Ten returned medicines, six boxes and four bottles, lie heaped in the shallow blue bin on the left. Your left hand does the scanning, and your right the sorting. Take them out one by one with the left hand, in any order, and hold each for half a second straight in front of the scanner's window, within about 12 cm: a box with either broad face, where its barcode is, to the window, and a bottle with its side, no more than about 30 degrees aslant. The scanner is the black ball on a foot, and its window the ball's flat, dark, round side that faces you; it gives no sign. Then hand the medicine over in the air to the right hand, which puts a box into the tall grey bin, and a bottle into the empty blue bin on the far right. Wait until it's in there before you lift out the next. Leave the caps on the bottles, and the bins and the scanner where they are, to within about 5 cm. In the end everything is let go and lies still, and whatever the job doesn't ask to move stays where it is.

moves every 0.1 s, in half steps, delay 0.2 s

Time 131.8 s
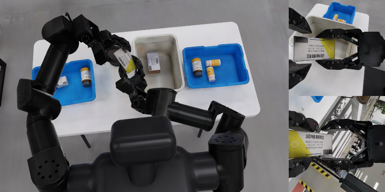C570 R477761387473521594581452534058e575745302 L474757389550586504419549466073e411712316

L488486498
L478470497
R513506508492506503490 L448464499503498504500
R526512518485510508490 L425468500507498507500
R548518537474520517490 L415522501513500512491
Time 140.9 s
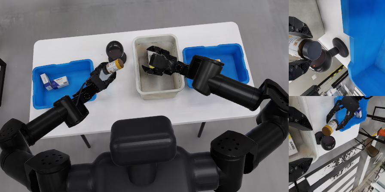C570 R496761388436557552526453584069e605714308 L454799396542541581440445558052e386728282

R490482472516456484500 L513420459462502485490
R488482472516454486500 L520396442448504481490
R487482474516454486500e495494509 L530380441444504479490
R491482477516456486500e490498513 L536388444442504478490
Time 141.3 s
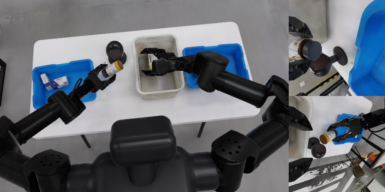C570 R493758382428559537496444583069e607709308 L454794390545553572437462568052e381722281

R483476476516454488500 L547404452442504478490
R485476476516454486500 L552418460442504480490e530484564
R485480478516458486500 L563434466442504480490e548496577
R486482480514460488500 L566444470442502478490
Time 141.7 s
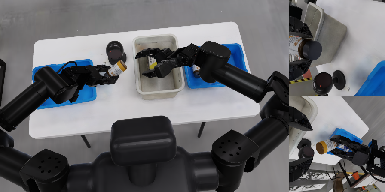C570 R490753375425564515459437566069e605707312 L463773374558572538437511577052e379709288

R490486487509470491500 L551460480456500484490
R493490493507482495500 L534472488469500490490
R497496496504492497500 L515488494485500494490
L506494499
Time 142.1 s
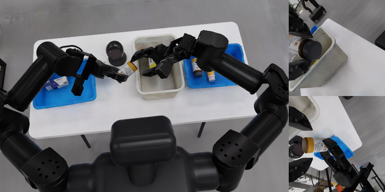C570 R488750371428569503440436548069e601705317 L475763368568573509442545568052e388708301

L500500500
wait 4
R486514500
R474526501500502500500
R454544500
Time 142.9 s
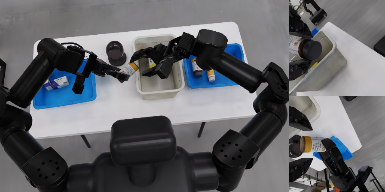C570 R487750371429570502438436545069e599706318 L476762367569572506443549566052e390708304

R444558499500502502500
R452550498
R470538498
R486516502500502500460
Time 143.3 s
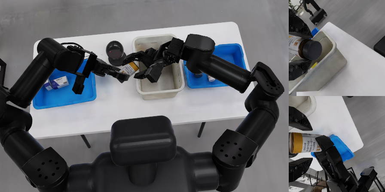C570 R478758371428569503439435545069e594709320 L476762367569572506443549566052e390708304

R496508499498500500460
R500502500500500500460
R500500500500500500460
R500500500500500500460
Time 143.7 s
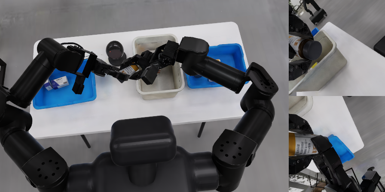C570 R475761371428570503439435546050e591711321 L476762367569572506443549566052e390708304

R500500500500500500460
hold
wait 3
L502500500500500500518
L502500500500500500518
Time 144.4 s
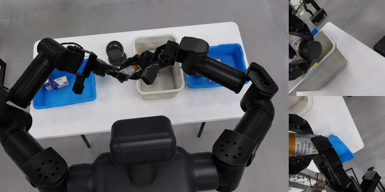C570 R475762371428570503439435546050e591711321 L476762367569572506443549565052e390708304

L500500500500500500516
L496502501500498502507
L496502501
L496504501
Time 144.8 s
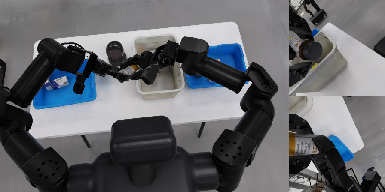C570 R475762371428570503439435546050e591711321 L477762367570571506443550565068e390708304

L496504499
L496504499
L486494500
L476486499
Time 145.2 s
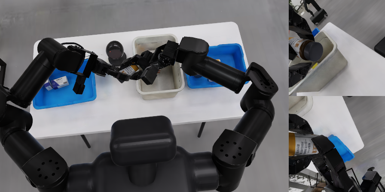C570 R475762371428570503439435546050e591711321 L477761367570572507443550565069e390708304

R517502508496510503490 L456466500
R534504515493520507490 L442454498502502502500
R567512525489538511490 L422484510505506511500e472452486
R585514527484550516490 L411522519507508521500e479454491
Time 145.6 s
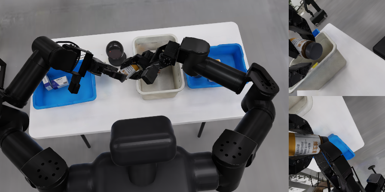C570 R477761372427569505442435550050e594711319 L472757366570571506443550565069e388705302

R599518531480556517490 L411552519507510525500
R599518531480556517490 L417558519507512525500
R601516531480556516490 L419564518507512525500
R601518531480556516490 L417564521507510525500
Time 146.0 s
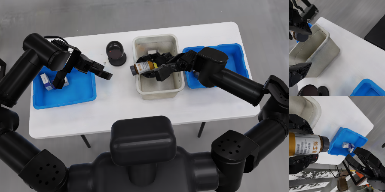C570 R494764379425561525473437573050e606711308 L456762370561579504443540571069e384698301

R601516533482558516490e538494444 L417564521507510525500
R603518532482558518490e531494450 L417564521507510525500
R601516531482556518490 L417564519507510525500
R604518534480556516490 L415564519505510525500
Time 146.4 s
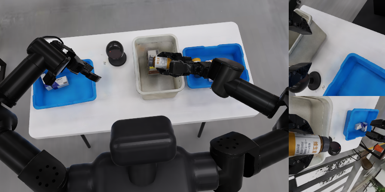C570 R514767387433557547514448584050e615709297 L440774374547588504444526578069e384697301

R602514536480556516490 L417562519505512525500
R604514536482558516490 L417562521507512525500
R610518539482558516490 L417562521507512525500
R614524537482558516490 L417564519505510525500
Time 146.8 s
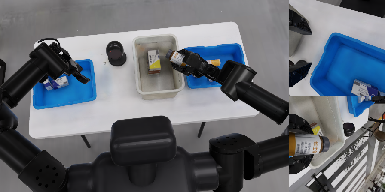C570 R535770394448558563554465576050e619706291 L424787378532595505448513584069e385698302

R624532538482554514490 L417566517505510525500
R629540535484550514490 L417566517505512523500
R633548534486544512490e500516488 L415566517507512525500
R631556529489538511490e497522492 L413566517507510525500
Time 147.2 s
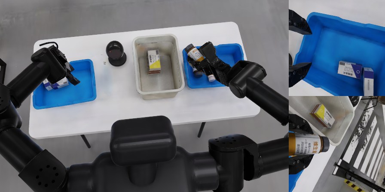C570 R557775401468562572584482552050e620705289 L409799383516598508455501589069e388701304

R626562527489534509490 L422560514505510523500
R624564524489530509490 L426554512503508521500
R620566524491530509490 L444540509504506517500
R622570522491530507490 L459528507502504512500
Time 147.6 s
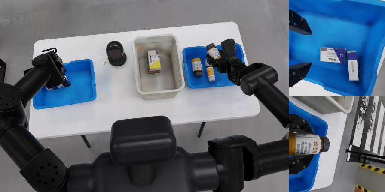C570 R582786407482566573595493530050e619709288 L394811387502599511463490592069e391706305

R603586516493524507490 L477512503501502506500
R591596516493522505490 L488504502
R550610503496512503490 L490500501e501488506
R518604498 L492500501e501488506
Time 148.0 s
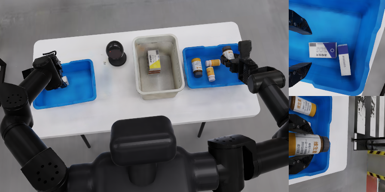C570 R604802411492570571599499512050e615716291 L388816388496599513466487593069e394709307

R505582493 L489494505
R505556495 L492496503
R506534503 L494498503
R502534500 L494498503
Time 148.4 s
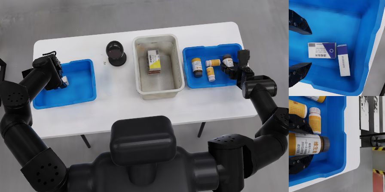C570 R608820411493571570600500509050e606726295 L388816387496599512466487593069e394708307

R502520500500502500514 L494496503
R504506501500502500512 L494498503
R504498501500500500511 L494498503
R502500500500500500505 L494498503
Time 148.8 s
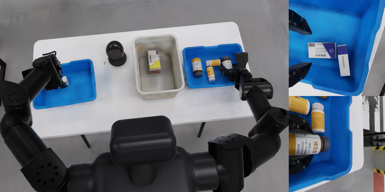C570 R608825411494571570600500509053e602729297 L388816387496599512466487593069e394708307

L494498503
L494498503
L496498501
L496498501
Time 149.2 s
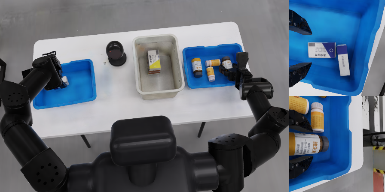C570 R608825411494571571600500509061e602729298 L388816387496599513466487593069e394708307

L496498501
L494498501
L494498501
L494498501
L496498501
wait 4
R500476500 L498516502
R500450500 L496534503
R504408503 L496550501
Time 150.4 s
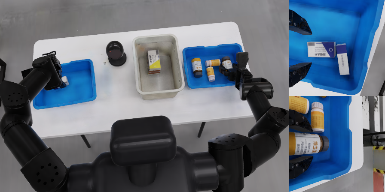C570 R608825411494571570600500508061e603728297 L387816388495599513466486593069e395708308

R499380504 L494554503
R497392508 L494546501
R497420508 L494538497
R496464501 L496520497498498502460
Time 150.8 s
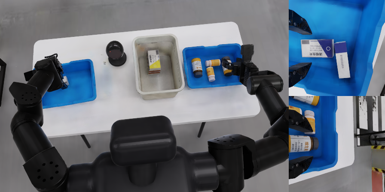C570 R609807412494571570600500508061e612720293 L386825389495599513467486593069e402714310

R502482502 L499510496498498502460
L500502498500500500460
L501504496498500500460
R504500499 L501504496498500500460
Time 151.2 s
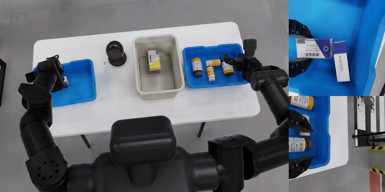C570 R608799412494570571600501509061e615715292 L385828390494599513466486593044e408718311

L503504496500500500460
L503484494
L503466494
L506422499
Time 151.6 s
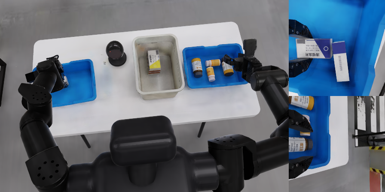C570 R608800412494570571600500509061e615715292 L385828389494599513466486593044e406717311

L510394499
L510400501
L514426502
L508464499
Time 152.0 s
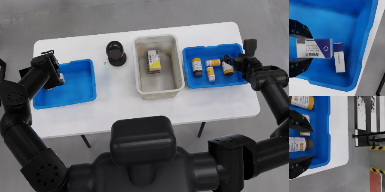C570 R608799412494571571600500508061e615715292 L385812388494599512465486593044e394706307

L504488501
hold
hold
hold
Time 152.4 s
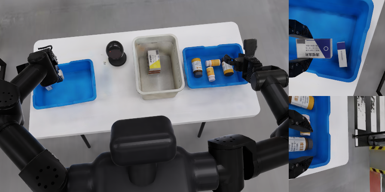C570 R608799412494571571600500508061e615715292 L386805388494599513466486593044e390701306

hold
L522494503507494493490
L543486508516490486490
L585474515531482476490
L615464517540474469490
L633458515543474463490
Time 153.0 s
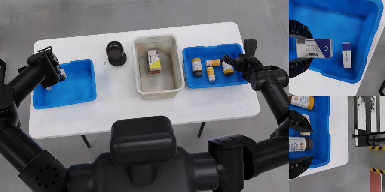C570 R608799412494571571600500508061e615715292 L391803390499598522459480589044e387701302

L635456518545474464490
L631464515545472464490
L633470515545472464490
L629482513545472464490
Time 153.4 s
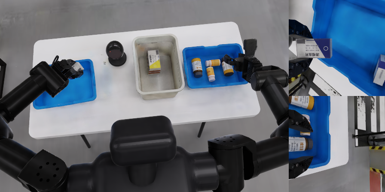C570 R608799412494571571600500508061e615715292 L416794395513583554435466568044e380705292

L630492511545472464490
L632508507541472463490
L628518507541472463490
R487496494499498504507 L594520506532480472490
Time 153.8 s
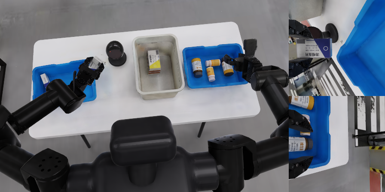C570 R608799412494571571600500508061e615715292 L441789400516555582415465539044e383718287

R473492488497494506507 L564524500519486480490
R448484481496488514506 L524512503509490491490e533538492
R428476476495486520500 L510508499e513518492
R415472469493484521500 L494502501
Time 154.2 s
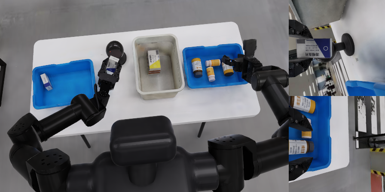C570 R605798411489571569599504511066e616714291 L458791401512534593406475521043e394733287

R406470465493480523500
R406468465495480524500
R406468463495480524500
R404470461493480525500
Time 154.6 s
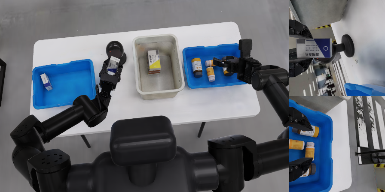C570 R588793404469571564595521523068e618710289 L458792401511533594405476520043e395735286

R406468463493480525500
R408468466493480523500 L503490494497506492490
R405464467495480524500 L506478487492512485490
R403464467495480526500 L503456476486522472490
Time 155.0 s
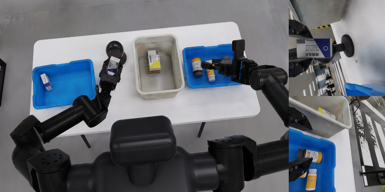C570 R569787396449567554586538534068e619709288 L459792401512534593405477521043e394734286

R402466465493480525500e489524505 L510440469481530459490
R402466465493482525500e485528506 L502426470482532455490
R402464465494482528500 L506424467480534455490
R404466463495480526500 L504426468480532455490
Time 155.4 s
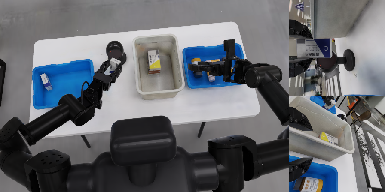C570 R553781390433560544574552542068e618710289 L461786396533539586407498537043e386728282

R404466465493480525500 L508430471479532457490
R402466465493480525500 L510444473479534457490
R404468465493480525500 L511448477479534457490
R404466463493480525500 L517460480477532457490
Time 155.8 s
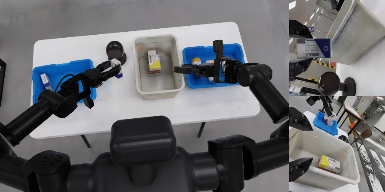C570 R531773381416547529555568548068e615716292 L465771386570533563429540558043e378719278

R404466463495482526500 L526462485478532455490
R404466463495482526500 L530470486476532454490
R404468463492480527500 L532474486475532456490
R411468468493480525500e452540526 L532478486477532459490
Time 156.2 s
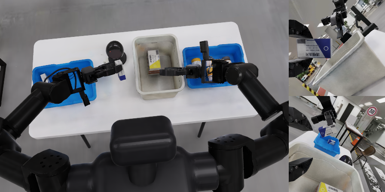C570 R512767374406532515535579551068e609722296 L471762380592514537464569563043e381719284

R419474471493484519500 L530478488477530459490
R440476480496490516500 L521484495482522469490
R458482484498492512500 L514490500488514480490
R479492493499496506500 L506494503495506491490
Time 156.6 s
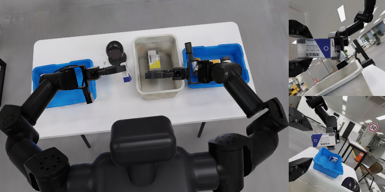C570 R496761367401517502516585550068e601728300 L478757375598489514502584555043e392723296

R490496499
hold
hold
R496498499
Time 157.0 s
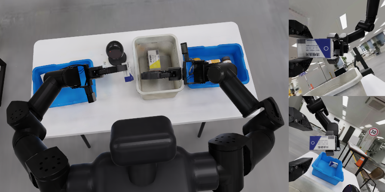C570 R492760366401513500511586550068e599730301 L479756375598483510510585551043e397724300

R496498499
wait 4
R482498500501498494500
R464498501504498488500
R438498498503498490500
R424506496503500492500
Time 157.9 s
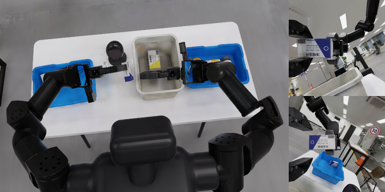C570 R490760366401516499514585550068e597730303 L479755375598483510510585551043e397724300

R436508494
R456504496
R482506502500500500460
R494504501498500500460
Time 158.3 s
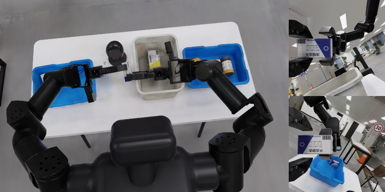C570 R477760366402520499517584552068e591733306 L479755375598483510510585551043e397724300

R502502502500500500460
R500500500500500500460
R500500500500500500460
R500500500500500500460
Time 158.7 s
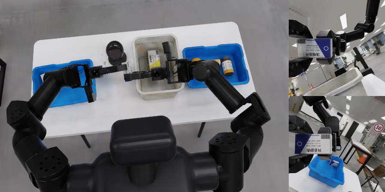C570 R475761366402520499517584552046e590733306 L479755375598483510510585551043e397724300

hold
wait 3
L500502500500500500518
L500502500500500500518
L500502500500500500516
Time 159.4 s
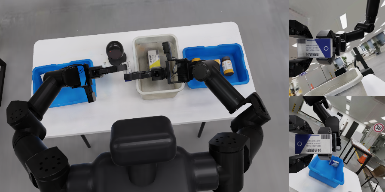C570 R475761366402520499517584552046e590733306 L479755375598483510510585551043e397724300

L498500500500500500507
hold
hold
hold
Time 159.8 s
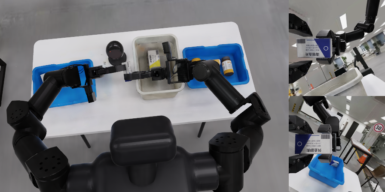C570 R475761366402520499517584552046e590733306 L479755375598483510510585551060e397724300

hold
L484504498
L468506498
R511504506501506492490 L440514498
R522508513504512482490 L420518496497496504500
R544514522506522469490 L405536500491484519484
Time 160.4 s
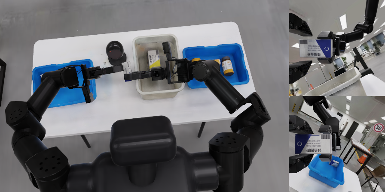C570 R476761366402521500518584552046e590733306 L475756374598482509511585551060e396724299

R555518527509530459490 L403546503488478531484
R563520528512532455490 L405546500487474535488
R565518531512532453490 L413546501487472537500
R565518531510534451490 L414548497485472538500
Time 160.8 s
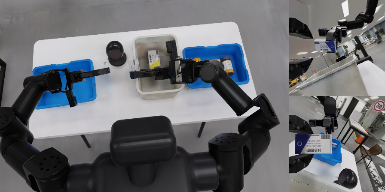C570 R484765372412544519547573550046e596731303 L456764375598499522490588546047e387719292

R563516530510534453490 L416546497485474538500
R561518528510532453490 L414544497487474539500
R563520530512532451490 L413546499487472537500
R559516530512532453490 L414548497487472537500
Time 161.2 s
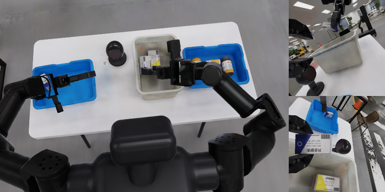C570 R499770379441569542581546537046e599730301 L437775376587530540456584532045e376712281

R557516528510534453490 L413548499487472539500
R550548521498528457490e448522525 L413546499487472539500
R541578513483520463490 L415544499487472537500
R532612502465510475490 L413546499485472536500
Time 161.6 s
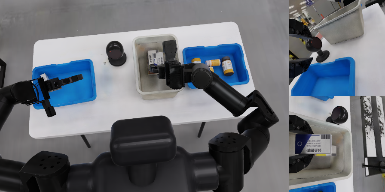C570 R512775385481580557598512517046e593731305 L417785376564557552429569512045e371707273

R515626492453504488490 L413548501485472538500
R516634488448502493490 L413546501487472539500
R514632488450502493490 L415546501487472537500
R515616494461502493490 L413550499485472536500
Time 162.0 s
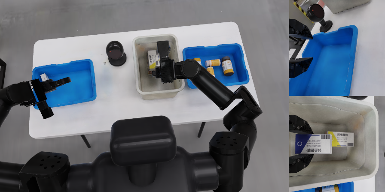C570 R516797384496594535599501510046e581733312 L398795376533577555412546489045e370705270

R511600493471502494490 L415550499487472539500
R512570498484502496490 L419546499487474537500
R510548499494500497490 L426544498488476533500
R506536499 L443532501491482523500
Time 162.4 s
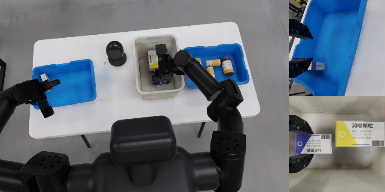C570 R518819383498599510600501510046e567730321 L379805376498586550407517467045e371708273

R502534498 L461520503494488515500e514526514
R502520500498502500514 L479510503499492508500e509518505
R504506501498502500512 L496506497
R502500500500500500510 L500502498
